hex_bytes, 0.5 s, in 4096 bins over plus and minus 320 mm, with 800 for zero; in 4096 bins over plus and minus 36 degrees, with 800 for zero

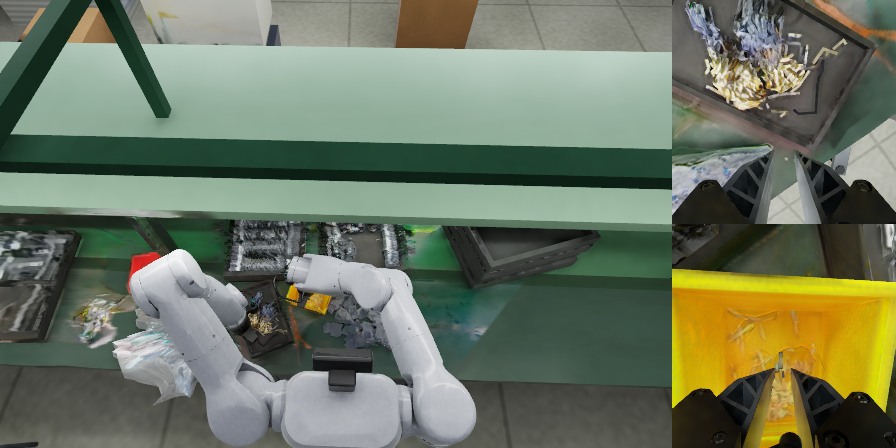R -113 1345 528, -4 99 14, 27 -12 96, 11. L -305 1277 363, -1 100 0, 75 0 -66, 15. Camera 1382, -1 86 52, 100 1 0

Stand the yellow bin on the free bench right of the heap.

8027FE7B781C810803CB8800800800800800800CDF
